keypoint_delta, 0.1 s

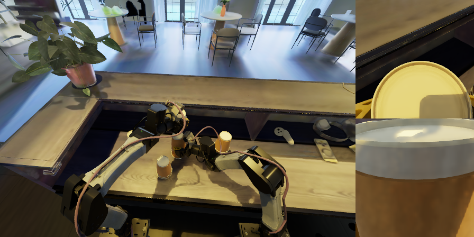R 11 701 469, -83 19 52, 53 3 84, 79. L 15 505 487, 59 33 74, 77 3 -63, 61. Camera 811, 0 73 69, 100 -1 0

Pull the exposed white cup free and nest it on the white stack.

R501489499503506502498508494 L498476495499487506506487500
